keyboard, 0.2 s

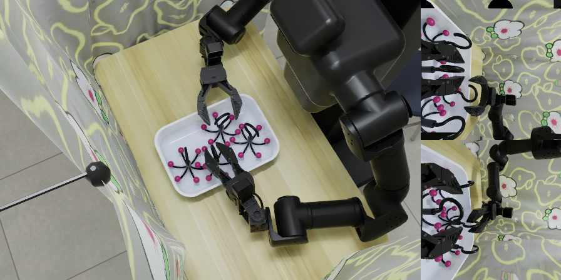R 39 1192 516, 22 17 -96, -98 0 -22, 79. L 9 1193 424, -52 17 83, 85 0 53, 32. Camera 1316, 0 93 36, 100 0 0

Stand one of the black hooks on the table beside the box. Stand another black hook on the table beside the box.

R> s1 x43 L> a1 x32
